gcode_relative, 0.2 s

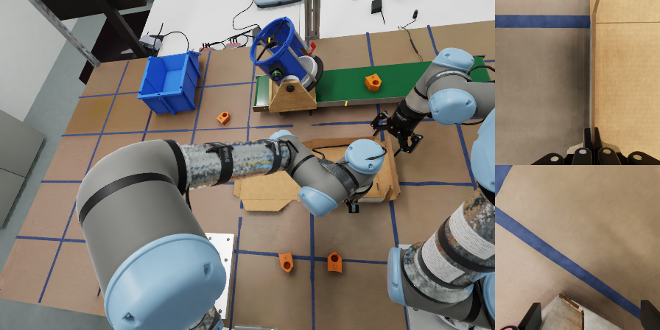R 438 -244 28, -25 28 -93, -74 -67 0, 88. L 250 -116 35, 0 1 -100, 100 3 0, 4. Camera -2 2 859, 40 24 -89, 9 -97 -22

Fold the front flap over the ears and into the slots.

T1 G91 G1 X-1.7 Y0.0 Z0.6
T2 G91 G1 X0.0 Y0.0 Z0.0 A0.0 B0.0 C0.0 S0.0
